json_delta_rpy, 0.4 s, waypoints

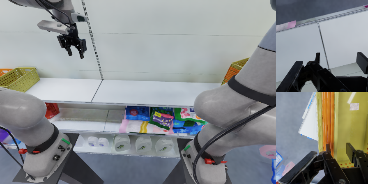R 378 -830 290, 13 11 -99, 85 49 17, 34. L 360 300 339, -1 9 -100, 21 97 9, 70. Camera -227 -74 622, 74 4 -68, 5 -100 0

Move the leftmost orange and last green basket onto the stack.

{"right": {"position": {"x": -16.8, "y": 50.1, "z": 90.1}, "rotation": {"roll": 0.4, "pitch": 0.8, "yaw": -0.6}, "grip": 0.80}, "left": {"position": {"x": 0.0, "y": 0.1, "z": 0.1}, "rotation": {"roll": 0.2, "pitch": -0.2, "yaw": 0.2}}}
